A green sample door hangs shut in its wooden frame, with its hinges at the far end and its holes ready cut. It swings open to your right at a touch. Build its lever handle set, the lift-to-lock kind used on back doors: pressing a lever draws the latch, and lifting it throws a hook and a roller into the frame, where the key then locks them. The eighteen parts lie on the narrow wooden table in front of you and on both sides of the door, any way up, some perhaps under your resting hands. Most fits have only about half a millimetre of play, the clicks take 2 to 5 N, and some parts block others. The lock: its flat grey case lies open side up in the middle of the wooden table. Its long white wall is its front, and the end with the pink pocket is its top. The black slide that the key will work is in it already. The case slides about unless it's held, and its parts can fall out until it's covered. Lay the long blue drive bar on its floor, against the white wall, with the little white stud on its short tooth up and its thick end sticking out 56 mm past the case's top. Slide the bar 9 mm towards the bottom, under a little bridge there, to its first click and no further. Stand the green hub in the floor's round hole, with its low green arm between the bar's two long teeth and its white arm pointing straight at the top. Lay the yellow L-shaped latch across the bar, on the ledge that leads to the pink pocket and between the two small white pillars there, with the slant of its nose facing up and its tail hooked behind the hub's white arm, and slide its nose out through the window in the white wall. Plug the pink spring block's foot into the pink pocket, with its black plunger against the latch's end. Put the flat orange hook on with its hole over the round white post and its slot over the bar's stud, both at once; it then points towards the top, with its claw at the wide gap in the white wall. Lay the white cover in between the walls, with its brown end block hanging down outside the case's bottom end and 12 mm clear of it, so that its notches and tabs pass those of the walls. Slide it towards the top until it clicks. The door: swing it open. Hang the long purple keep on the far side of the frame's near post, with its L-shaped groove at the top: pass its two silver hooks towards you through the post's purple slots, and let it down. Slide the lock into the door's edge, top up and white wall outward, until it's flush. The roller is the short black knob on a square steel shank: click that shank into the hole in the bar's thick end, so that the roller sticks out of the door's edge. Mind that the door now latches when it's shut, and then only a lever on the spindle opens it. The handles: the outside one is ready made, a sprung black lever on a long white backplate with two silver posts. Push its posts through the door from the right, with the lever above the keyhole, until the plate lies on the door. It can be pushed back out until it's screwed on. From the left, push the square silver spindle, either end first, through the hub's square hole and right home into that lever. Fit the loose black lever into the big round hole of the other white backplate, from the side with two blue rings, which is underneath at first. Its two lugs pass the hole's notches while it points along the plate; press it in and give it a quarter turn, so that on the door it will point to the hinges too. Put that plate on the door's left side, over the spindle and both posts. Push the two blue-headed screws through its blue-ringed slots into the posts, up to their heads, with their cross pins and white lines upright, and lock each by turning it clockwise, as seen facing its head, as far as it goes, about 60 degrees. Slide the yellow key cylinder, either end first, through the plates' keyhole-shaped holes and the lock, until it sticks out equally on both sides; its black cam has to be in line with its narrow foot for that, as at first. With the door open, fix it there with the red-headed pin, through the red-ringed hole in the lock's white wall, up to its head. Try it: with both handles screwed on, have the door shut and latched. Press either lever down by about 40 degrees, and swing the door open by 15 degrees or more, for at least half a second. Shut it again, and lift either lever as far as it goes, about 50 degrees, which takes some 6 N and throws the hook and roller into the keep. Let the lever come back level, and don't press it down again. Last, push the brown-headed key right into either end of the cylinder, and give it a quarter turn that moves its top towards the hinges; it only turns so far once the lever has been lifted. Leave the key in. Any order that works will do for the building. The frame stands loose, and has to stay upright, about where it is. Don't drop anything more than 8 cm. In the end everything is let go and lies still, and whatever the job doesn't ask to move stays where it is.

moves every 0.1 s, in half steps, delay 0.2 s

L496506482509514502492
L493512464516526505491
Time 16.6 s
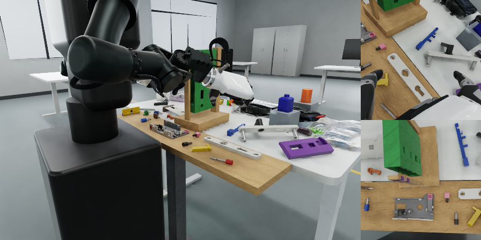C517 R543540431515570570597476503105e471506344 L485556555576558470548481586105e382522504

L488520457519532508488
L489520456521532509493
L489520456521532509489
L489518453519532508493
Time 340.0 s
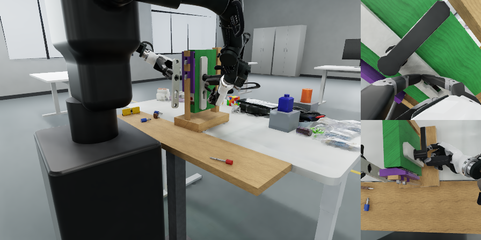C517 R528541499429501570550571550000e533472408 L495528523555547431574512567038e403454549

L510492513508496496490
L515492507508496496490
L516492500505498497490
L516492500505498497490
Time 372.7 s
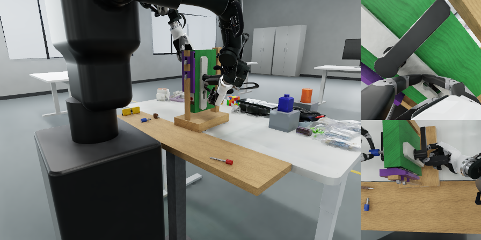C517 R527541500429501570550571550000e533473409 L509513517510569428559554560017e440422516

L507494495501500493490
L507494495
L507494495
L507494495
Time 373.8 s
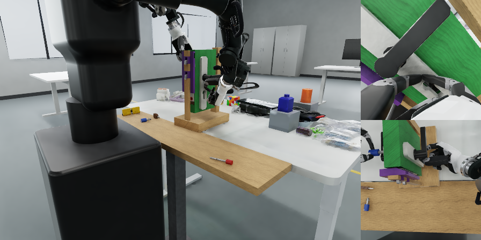C517 R527541500429501570550571550000e533473409 L509513517511569429560552561017e440421516

L505498497484502513490
L505498497483502512490
L505498497483500512490
L505498497483500512490
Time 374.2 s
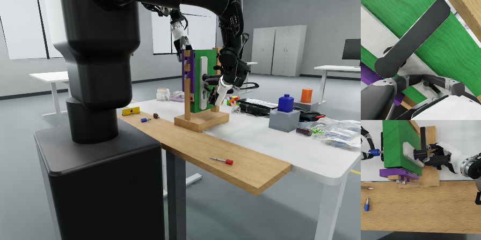C517 R527541500429501570550571550000e533473409 L509513517504562422554564554017e443426518

L505496497483502512490
L505496497483502512490
L505498497489500507490
L505498497
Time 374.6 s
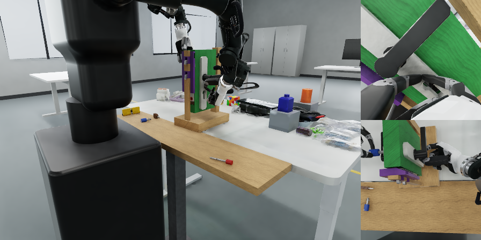C517 R527541500429501570550571550000e533473409 L509512517498553415547575546017e446433521

L504498495
L504498495
L504498495
L505498497
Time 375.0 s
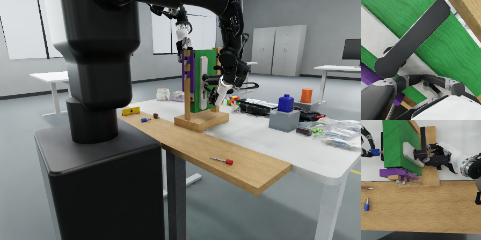C517 R527541500429501570550571550000e533473409 L509512517497551414545578544017e448436521

L505498497
L504498495
L504498495
L504498495
L502498497495500503490
L502500497490500510490
L502502497491500505490
hold
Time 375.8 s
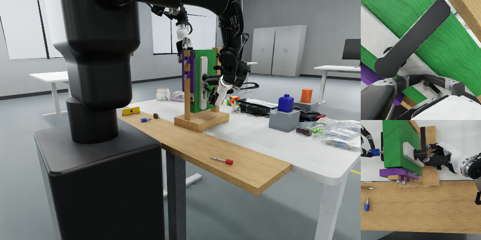C517 R527541500429501570550571550000e533473409 L509512516497548412542580542017e449437520

hold
L502500497
L502500497
L502500497
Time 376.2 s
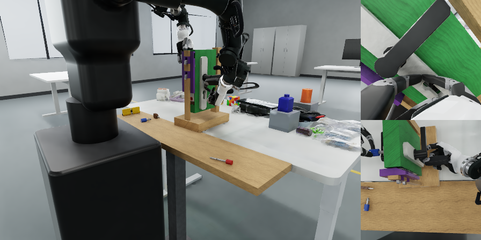C517 R527541500429501570550571550000e533473409 L509512516495546412541581541017e453438515

L502500497
L502500497
L502500497
L502500497506500492490
L502500497511500486490
L504498495515500484490
L502498497515500484490e474456495
L502496497515500484490e467458507
L502496497514498483490
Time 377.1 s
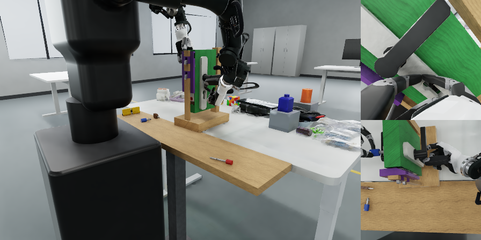C517 R527541500429501570550571550000e533473409 L509513516499554416549574547017e452432512

L501496498515498484490
L501496498517500485490
L501496498517500485490e474472497
L501496498515500484490e471474505
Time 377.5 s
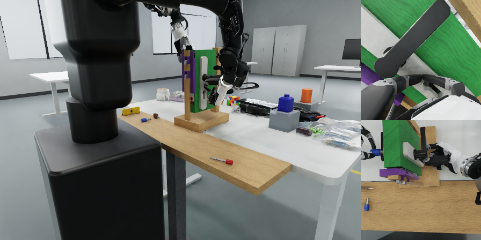C517 R527541500429501570550571550000e533473409 L510513516507563422556562555017e447424511

L501496498514500483490
L501496498515500484490
L501496498515500484490
L501496498515502484490
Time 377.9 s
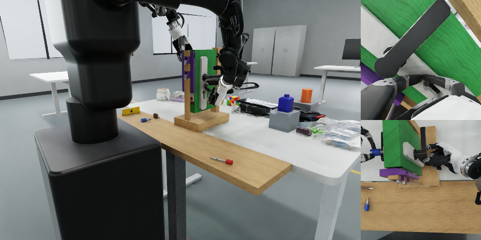C517 R527541500429501570550571550000e533473409 L510513516514570430562549561018e443420510

L501496498515502484490e482486501
L501496498518502484490e481488505
L502496497510500490490
L501496498
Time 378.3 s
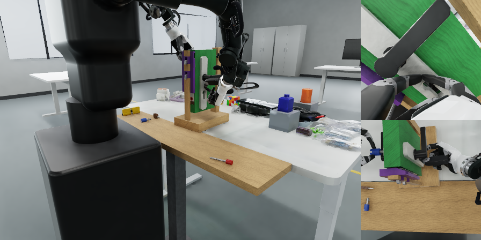C517 R527541500429501570550571550000e533473409 L510513516522575438567535566019e440417508

L501496498
L501496498
L501496498
L503496500
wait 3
L502500497
L504500495
L504500495
L502500497
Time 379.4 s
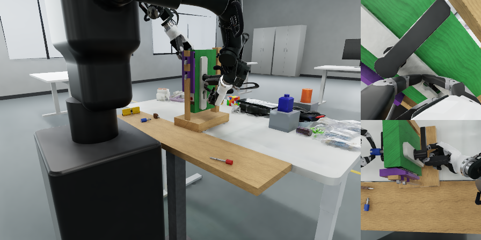C517 R527541500429501570550571550000e533473409 L510512516524577440568531567019e439416508

L504500495e496502512
L505500494e494502513
L506500492
L507500491
